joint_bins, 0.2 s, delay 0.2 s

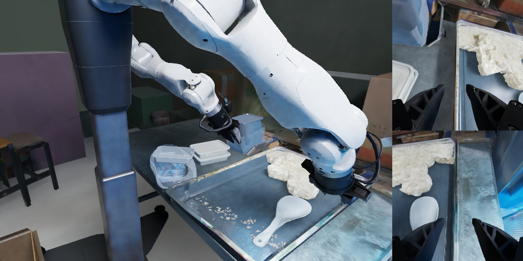R joints -92 -12 50 -61 79 8 27, 332 -572 136, 56 13 -82, 4 -99 -13, 45. L joints 47 -90 2 -73 -102 -9 62, 396 -163 134, 57 -21 -79, 3 -96 27, 32. Camera -246 -808 504, 55 76 -34, 81 -58 0

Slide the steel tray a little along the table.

done
